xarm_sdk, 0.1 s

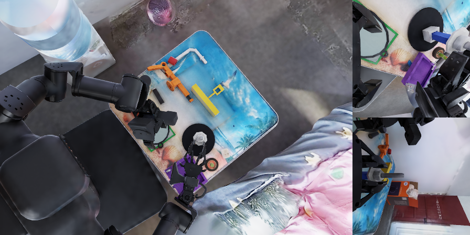R 417 -163 151, 80 60 0, 60 -80 -1, 31. L 305 -47 60, -12 -63 -76, -79 -41 46, 105. Camera 313 -153 1497, 7 9 -99, 78 -62 0
right.set_servo_cartesian([416.9, -162.9, 151.4, -82.1, -89.6, -61.1])
right.set_gripper_position(252)
left.set_servo_cartesian([305.3, -47.5, 60.3, 149.1, -27.1, -47.6])
left.set_gripper_position(850)

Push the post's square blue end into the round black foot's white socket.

right.set_servo_cartesian([410.3, -169.2, 154.4, -19.0, -89.4, -124.1])
right.set_gripper_position(259)
left.set_servo_cartesian([305.2, -47.6, 60.4, 149.1, -27.1, -47.6])
